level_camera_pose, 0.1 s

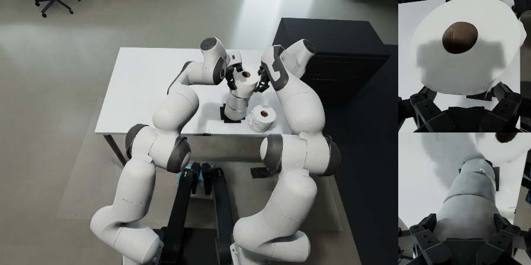R 310 818 831, -40 88 27, -16 22 -96, 84. L 197 812 839, 45 85 27, 13 23 -96, 85. Camera 1096, 2 84 54, 100 -2 0
R578704458460588527484522404084 L549703460545585527513523404085

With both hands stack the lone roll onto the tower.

R571703460453584527488524404084 L552704460546584528515524404085
